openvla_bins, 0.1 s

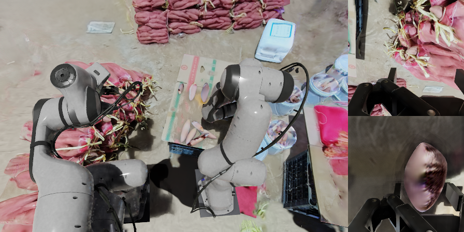R 246 -14 1291, 0 39 92, -99 -14 7, 71. L -306 -98 859, -4 2 100, -100 5 -4, 89. Camera 1138, 0 -47 -88

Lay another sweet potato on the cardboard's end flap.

126 123 116 127 127 125 205 128 128 128 128 128 128 255
